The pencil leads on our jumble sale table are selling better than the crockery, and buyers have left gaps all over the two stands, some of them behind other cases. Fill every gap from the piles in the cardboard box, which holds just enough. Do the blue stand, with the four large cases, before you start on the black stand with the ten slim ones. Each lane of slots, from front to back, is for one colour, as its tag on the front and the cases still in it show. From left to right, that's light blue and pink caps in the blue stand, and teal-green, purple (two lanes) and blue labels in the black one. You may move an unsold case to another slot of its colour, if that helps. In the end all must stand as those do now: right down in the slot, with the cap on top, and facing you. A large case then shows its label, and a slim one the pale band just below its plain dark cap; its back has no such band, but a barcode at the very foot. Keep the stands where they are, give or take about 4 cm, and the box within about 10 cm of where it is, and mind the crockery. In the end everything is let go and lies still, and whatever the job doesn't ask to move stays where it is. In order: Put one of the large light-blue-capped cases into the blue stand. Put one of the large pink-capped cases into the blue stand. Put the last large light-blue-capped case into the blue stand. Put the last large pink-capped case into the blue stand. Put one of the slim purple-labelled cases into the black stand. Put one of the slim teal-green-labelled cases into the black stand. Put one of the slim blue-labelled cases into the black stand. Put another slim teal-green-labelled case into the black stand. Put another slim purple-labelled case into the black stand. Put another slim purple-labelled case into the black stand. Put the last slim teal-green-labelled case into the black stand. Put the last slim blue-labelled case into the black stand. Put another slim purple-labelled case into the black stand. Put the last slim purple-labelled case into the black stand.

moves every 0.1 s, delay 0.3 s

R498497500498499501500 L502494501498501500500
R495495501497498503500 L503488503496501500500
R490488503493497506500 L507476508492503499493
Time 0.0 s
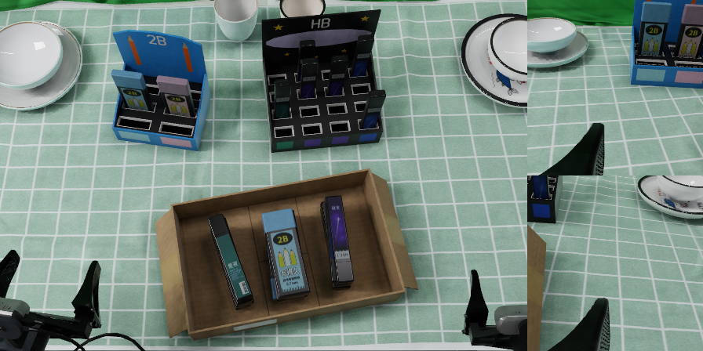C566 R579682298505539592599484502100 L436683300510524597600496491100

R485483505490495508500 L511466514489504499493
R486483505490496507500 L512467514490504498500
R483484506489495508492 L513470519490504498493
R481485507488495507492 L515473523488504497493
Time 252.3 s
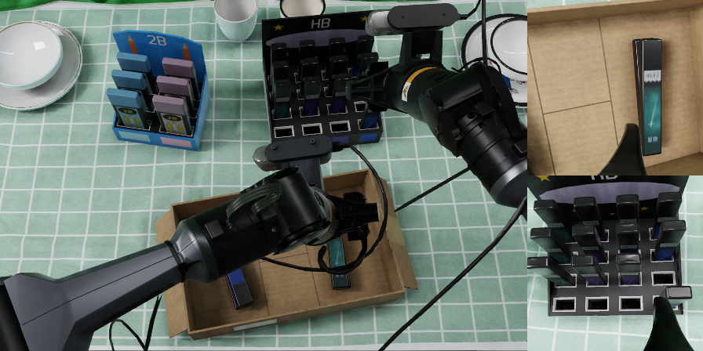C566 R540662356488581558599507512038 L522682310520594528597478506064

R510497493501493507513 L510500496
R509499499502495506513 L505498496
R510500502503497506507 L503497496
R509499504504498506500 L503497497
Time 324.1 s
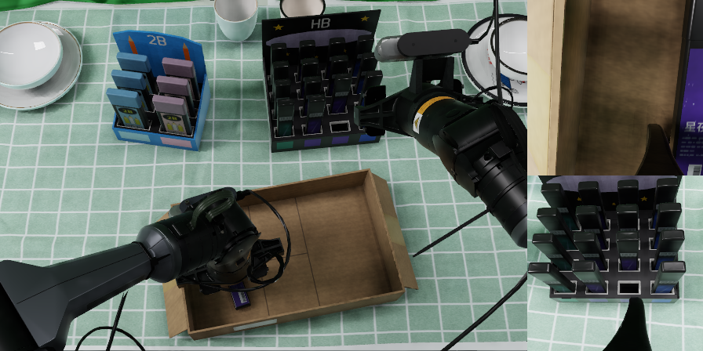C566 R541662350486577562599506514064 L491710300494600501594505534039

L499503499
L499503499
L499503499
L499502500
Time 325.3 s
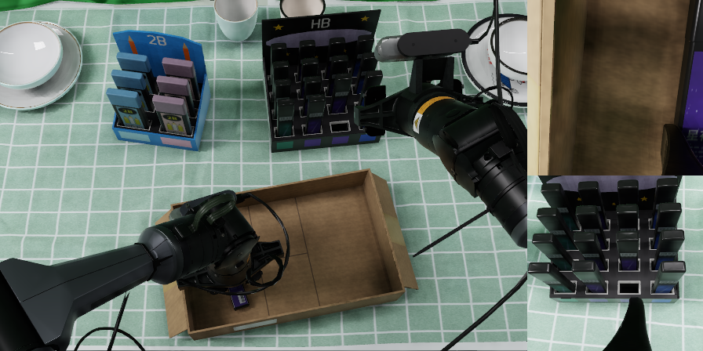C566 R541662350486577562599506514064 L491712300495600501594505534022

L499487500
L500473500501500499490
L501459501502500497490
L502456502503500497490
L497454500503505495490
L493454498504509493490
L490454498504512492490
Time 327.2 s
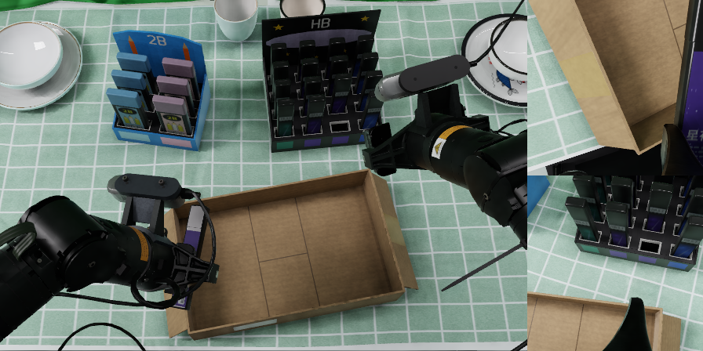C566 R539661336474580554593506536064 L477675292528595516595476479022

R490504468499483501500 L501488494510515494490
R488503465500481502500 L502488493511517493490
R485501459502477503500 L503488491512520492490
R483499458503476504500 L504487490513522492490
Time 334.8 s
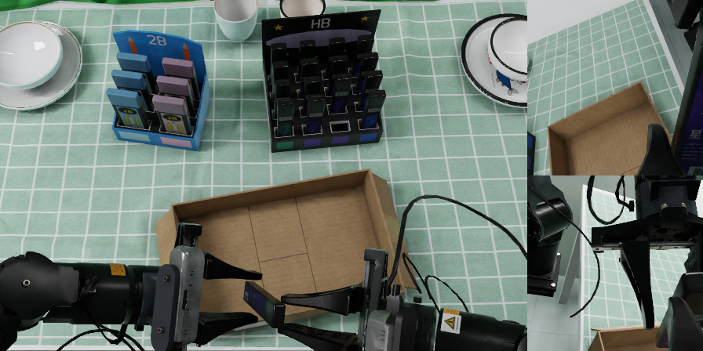C566 R505644278407531522510464593022 L496662285590542512495537407038

R496509518487507493490 L480506489483493512500
R497513526483510491490 L484510492481490513500
R498515530482512489490 L485511495481488513500
R500516532482514489490 L485510497482486512500
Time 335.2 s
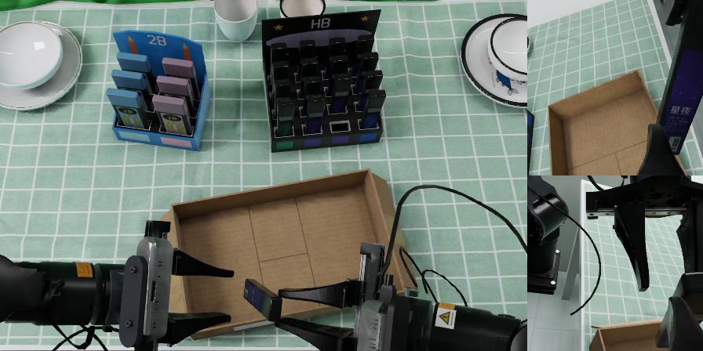C566 R504644280409535523511469594022 L488658283587547513499528404038

R502517534482516489490 L484510499483484512500
R505516537484518490490 L484510501485483511500
R507516538485519490490 L483509503486482511500
R510515539486520491490 L483509505487481510500
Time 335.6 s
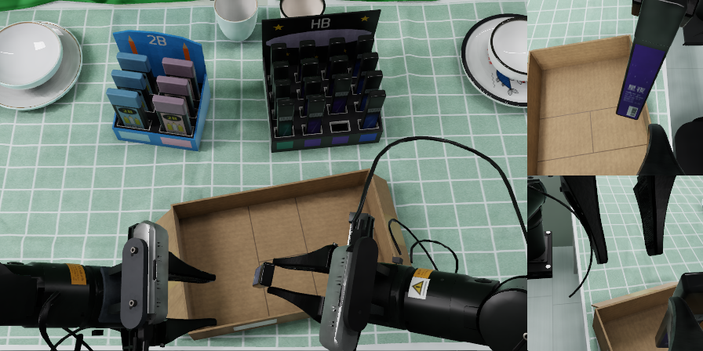C566 R503649290417550525520485597022 L484660282579560514512508401038

R512514540487521492490 L483508506487480509500
R513513540489522493490 L482508508488479508505
R514512541490523493490 L482508509489479508500
R516510542492524494490 L482508510490478507500
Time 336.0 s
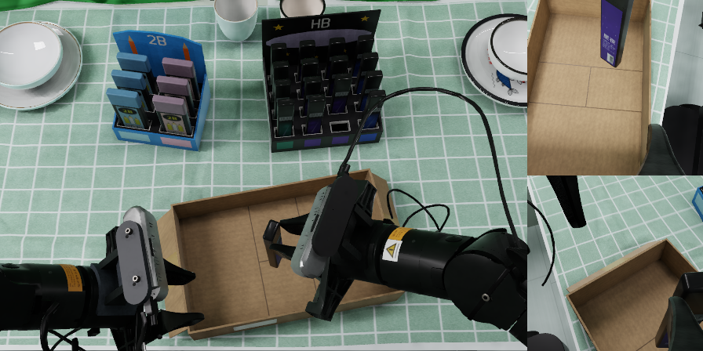C566 R505655302430565531539498592022 L479662282569570519532494405038

R518509543493525494490 L482507511491478506500
R520507543495525495490 L482507512492477506500
R520506543496525496490 L482507512493477505500
R514504530498517497490 L487505509495484504500
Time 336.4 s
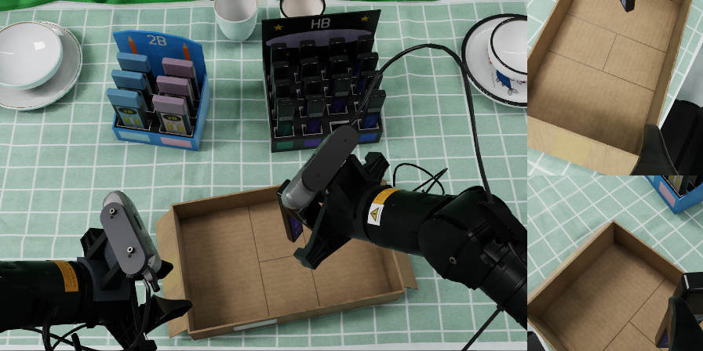C566 R509659316445574539561504579022 L475663285558577525555486418043

R515502529499517498490 L487505510496484504505
R517502533500519498490 L486505512496483504505
R514500527501516499490 L488505509497486503500
R516499529502518499490 L487505511497484503500
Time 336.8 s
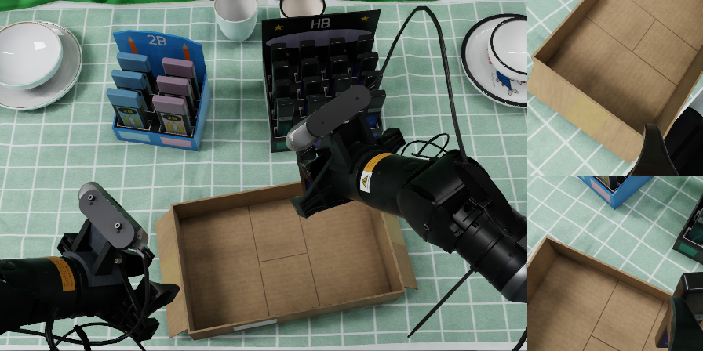C566 R514662328460579546579504561022 L471665288548582531573482435044

R518499532502519499490 L486507512496482503500
R515498526502515500490 L488506511497486503500
R517498529503517500490 L487506512498484503506
R519496533504519500490 L485506513498482502506
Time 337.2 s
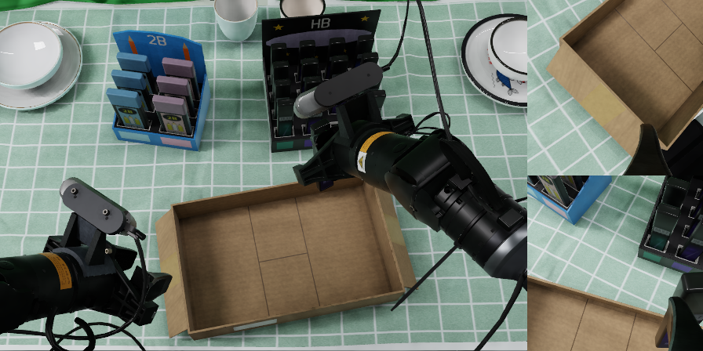C566 R519662337471580553589502545022 L468665290541584535584480450047

R515496527504516500490 L488505511498485502500
R514496530504514500490 L488506512498485502500
R513497534505513500490 L487508513498484502500
R512497535505512500490 L487508513498484502500
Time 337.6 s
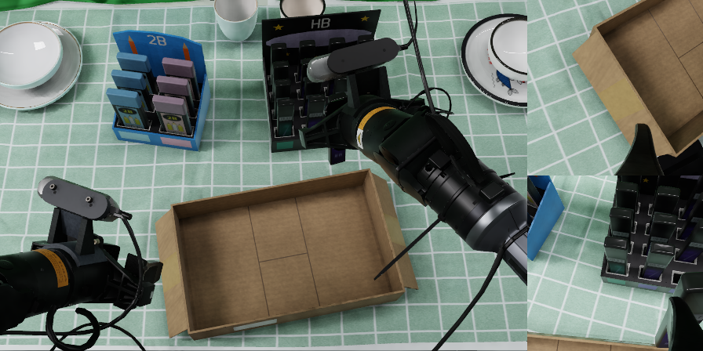C566 R524663346483579559596501527022 L464666293533586540592479467053

R508509528504508500490 L485510514499483503507
R503517521502503500490 L484511514499482503507
R499519516 L485511512499484502500
R497518510 L484512512499483502500
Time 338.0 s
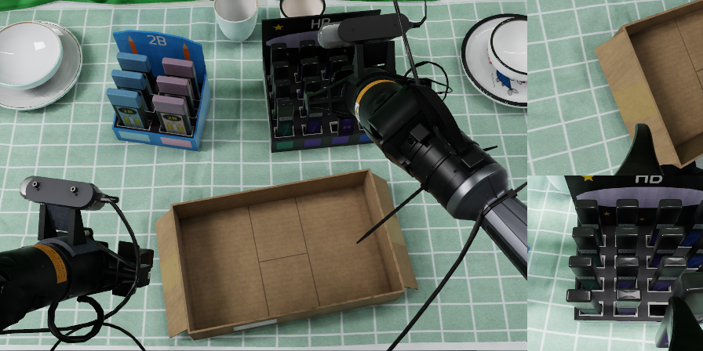C566 R528663357492577563599500512022 L462667296527587542596478484054

R498515505 L484513512499483502500
R498512502 L485512512499484503500
R498506502 L486511511499486503505
R498501502 L488510509499489503505
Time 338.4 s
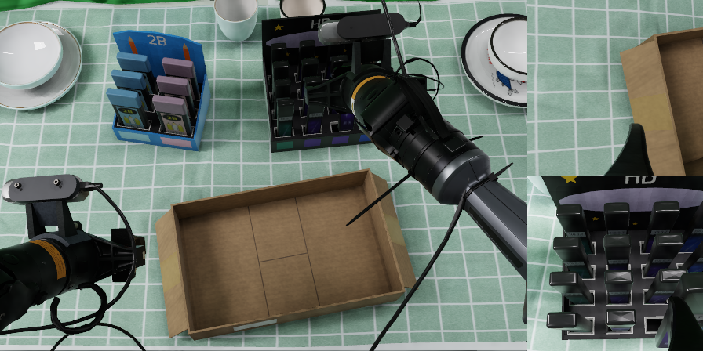C566 R529670361494577563599500510022 L458669299518587545597478503059

R498499502 L489510508499490502500
R498499501 L489510507500491503500
R498499501 L491509507500493503500
R498499501 L491509506500494503500
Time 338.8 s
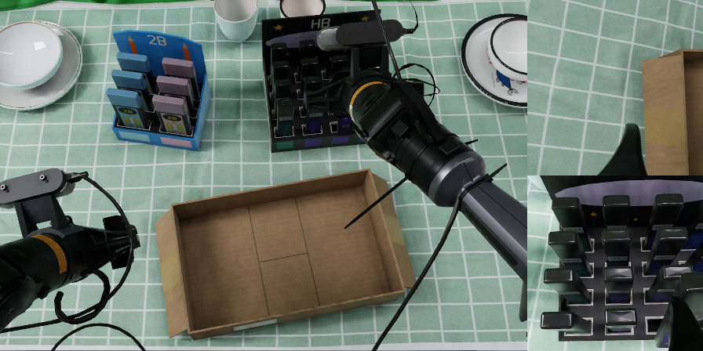C566 R529672361494577563599500510022 L455671302511588546596478519064

L491508506500494503500
L493507505500496503500
L495506504500498503500
L496506503
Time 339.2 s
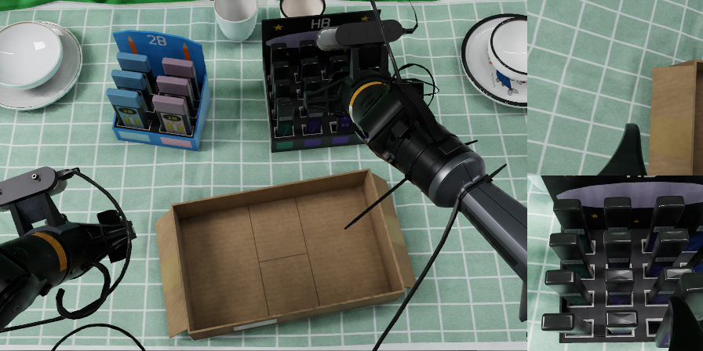C566 R529672361493576564599500511022 L453672303507588546594478527064

L496506503
L496506503500500503500
L497505503500501503500
L497504503
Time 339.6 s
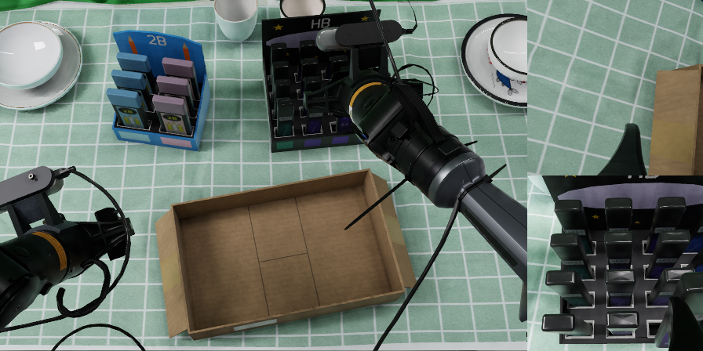C566 R529672361493576564599500511022 L452672304506588546593478530064

L498502502
hold
hold
hold
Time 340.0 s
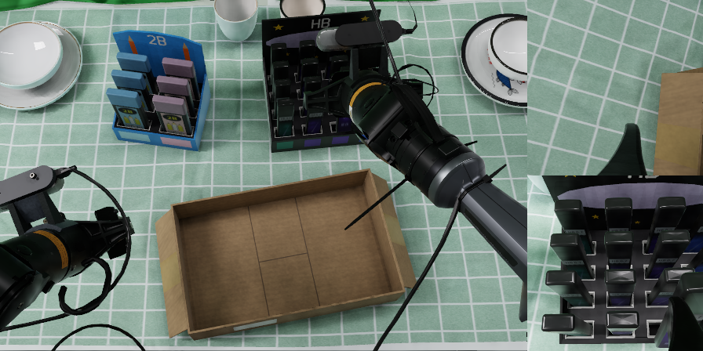C566 R529672361493576564599500511022 L452674305504589546593479531064

hold
R501497494
R502496487
R503491475
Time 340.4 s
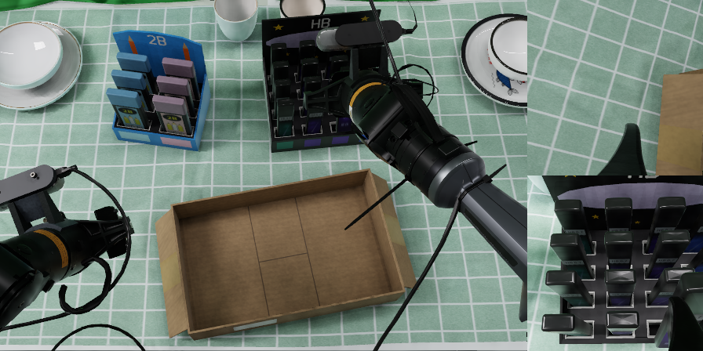C566 R529672361493576564599500511022 L451674305504589546593480530064

R503487465
R503487464
R507472482497502499490
R509456500494502499490
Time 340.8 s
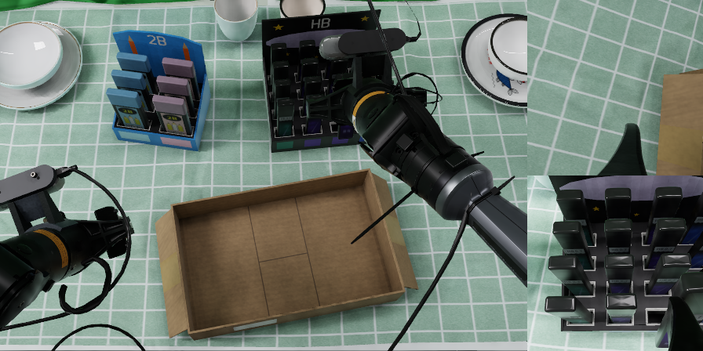C566 R529671357492576565599500511022 L451674305504589546593480530064

R507449514491499499490
R503452519488495500490
R500491516485496498490
R497524511485499497490
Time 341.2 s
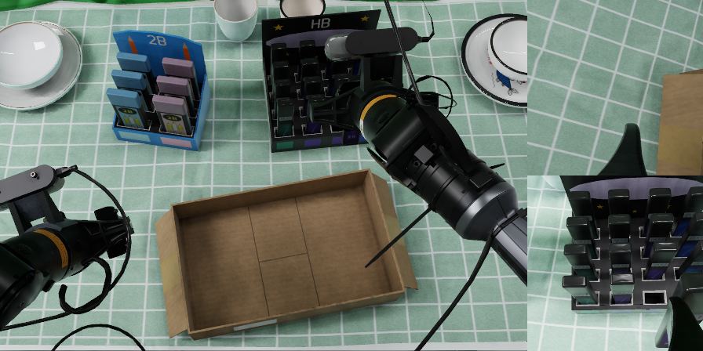C566 R530659352492577564599501510022 L451674305504589546593480530064

R496540507487501496490
R498540505490502497490
R499531503493502498490
R500525502496502500490
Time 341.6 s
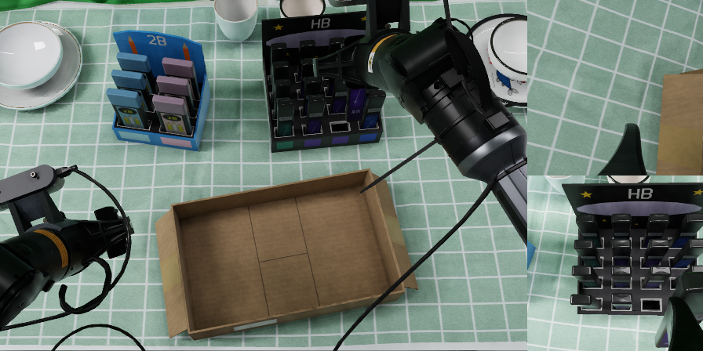C566 R529654358492584554599501514022 L451674305504589546593480530064

R499522502497501500490
R499519503
R500515503
R500513503
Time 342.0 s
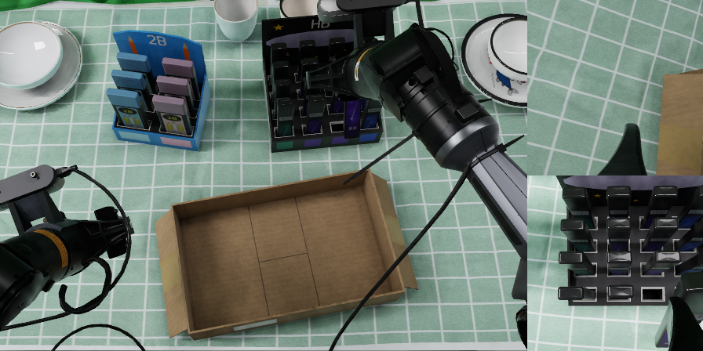C566 R529663358495587548599499512022 L451674305504589546593480530064

R500513503498501500490
R501514503
R501514502
R501513502
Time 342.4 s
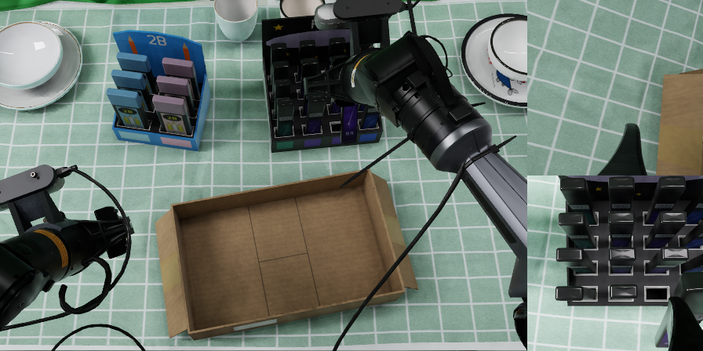C566 R528667359494588548599500512022 L451674305504589546593480530064

R501510502
R502507502
R502505502
R502505502
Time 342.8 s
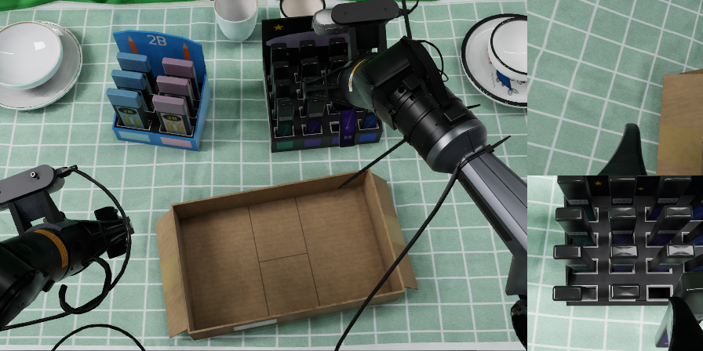C566 R528669359494588547599500512022 L451674305504589546593480530064

R502505502
R502505502
R502504502
R501503501
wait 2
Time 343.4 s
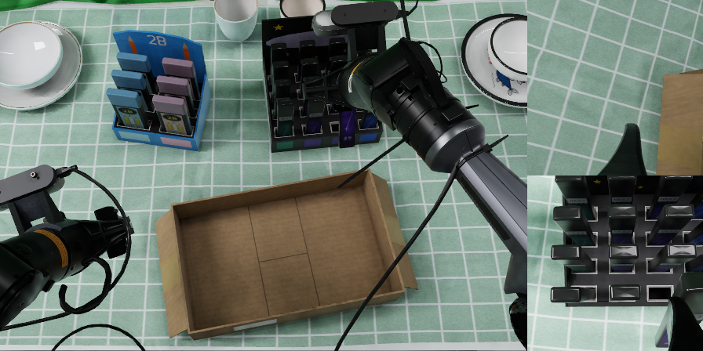C566 R528670359495588547599500512022 L451674305504589546593480530064

hold
R500493499502500500490
R500486497503500499490
R500468493508501500490
R500450487513501500490
R502434481518501501490
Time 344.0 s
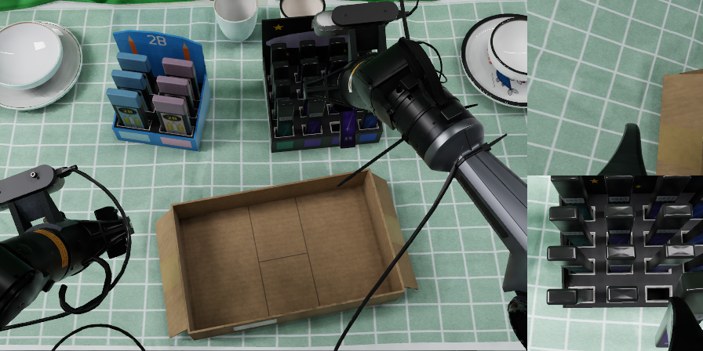C566 R529671359496588547599499511022 L451674305504589546593480530064

R505428478521502502490
R507445483523502503490
R506462489524502503490
R500493500519499503490
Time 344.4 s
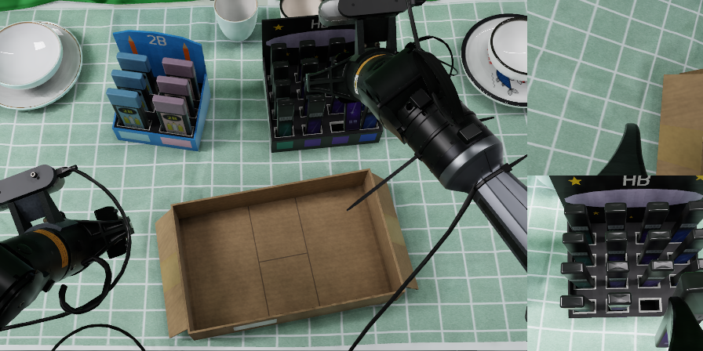C566 R529656357496580559600498510022 L451674305504589546593480530064

R494515508514497503490
R490525511510496503490
R491529513507497502490
R494531515504498502490
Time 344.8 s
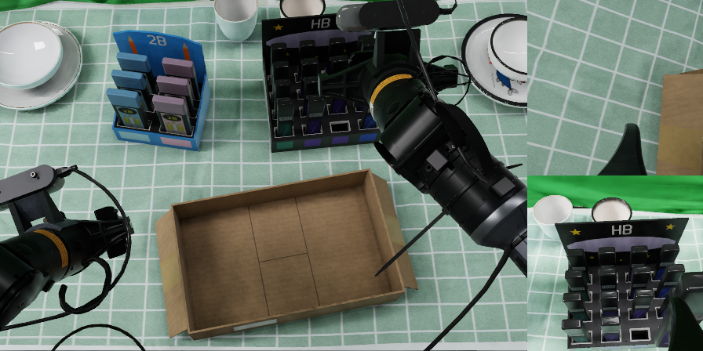C566 R532648354496565576600498507022 L451674305504589546593480530064

R497531515
R498520510
R499517505
R499516503
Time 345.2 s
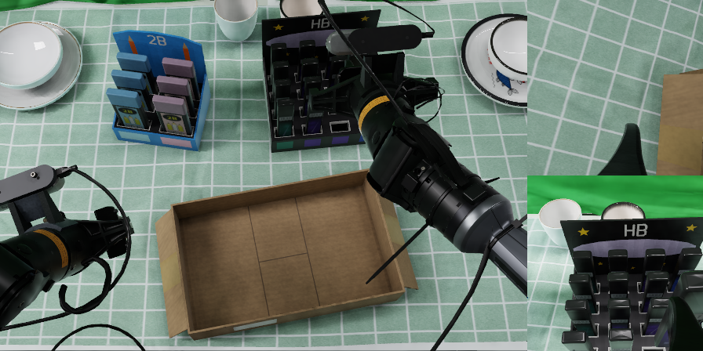C566 R529658358492559580599500510021 L451674305504589546593480530064

R500517502
R500516502
R501512501
R501510501
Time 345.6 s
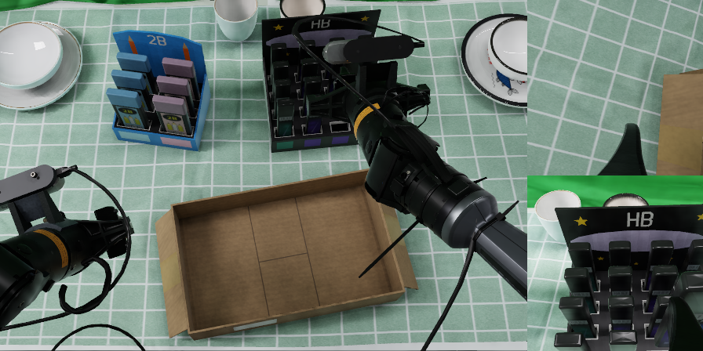C566 R529665360491559580599501511021 L451674305504589546593480530064

R501509501
R501508501
R501509500
R502507500
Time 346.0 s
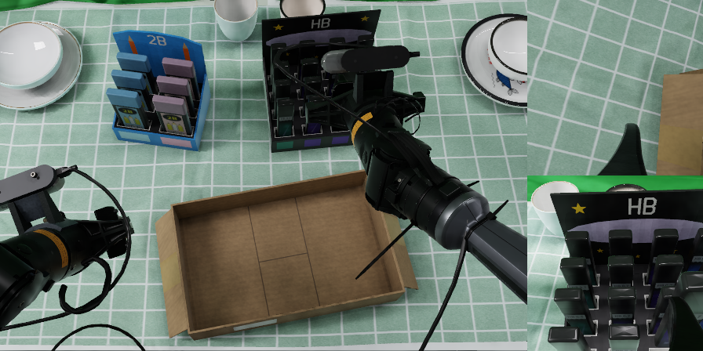C566 R529669360490559580599501511021 L451674305504589546593480530064

R502504500
R501502501
R501500501
R502500500
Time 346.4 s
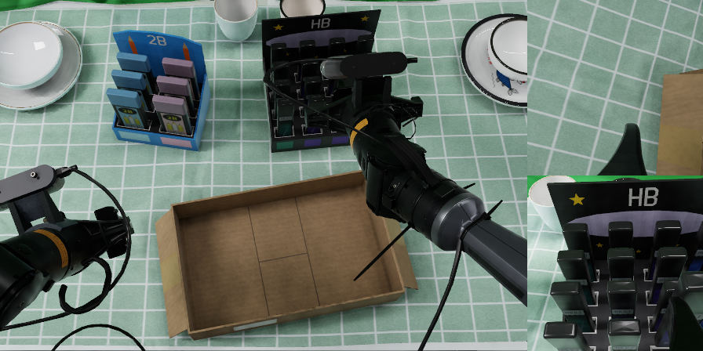C566 R528672360490559580599501511021 L451674305504589546593480530064

hold
hold
hold
hold
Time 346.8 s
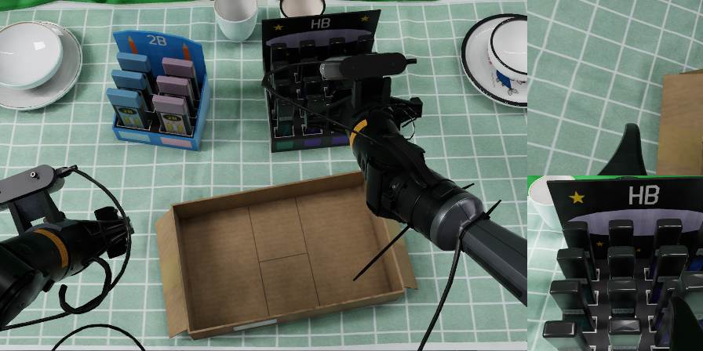C566 R528672360490559580599501511021 L451674305504589546593480530064

hold
hold
hold
hold
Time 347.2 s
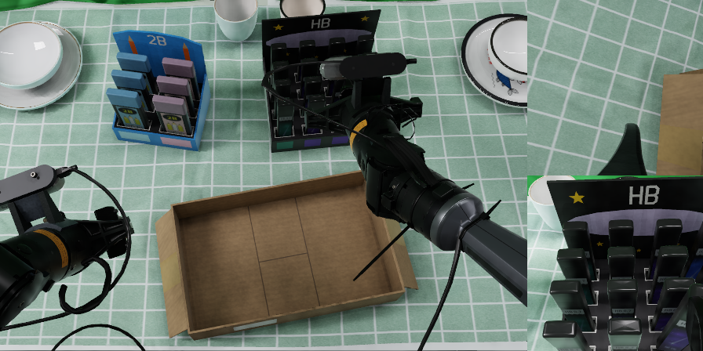C566 R528672360490559580599501511000 L451674305504589546593480530064

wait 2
R500500502
R499499504
R499499505
R498499507
R497500508
R497500508
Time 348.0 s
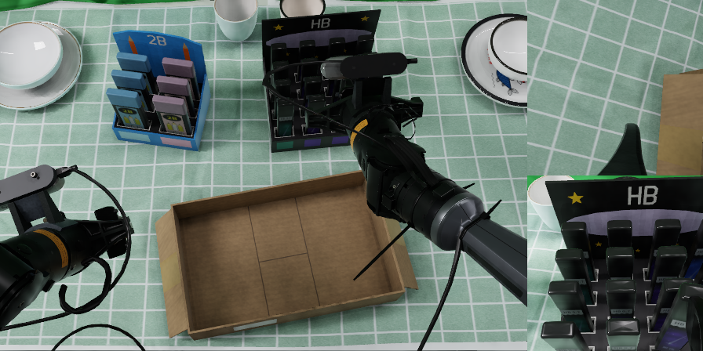C566 R529672361491559580599501511000 L451674305504589546593480530064

R497500507
R498500507
R498500505
R498500503
